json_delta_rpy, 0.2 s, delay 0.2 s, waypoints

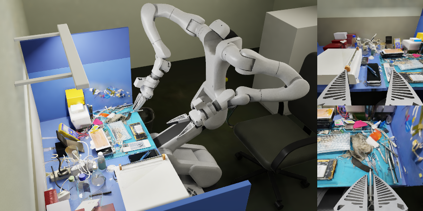R 436 -182 28, 53 -1 -85, -2 -100 0, 14. L 360 261 162, 92 0 -39, -1 -100 -1, 119. Camera 888 1482 1228, -28 -77 -56, -94 34 0

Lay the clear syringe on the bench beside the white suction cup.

{"right": {"position": {"x": -1.9, "y": 0.7, "z": -6.5}, "rotation": {"roll": 0.0, "pitch": 0.1, "yaw": 0.5}, "grip": 0.13}}
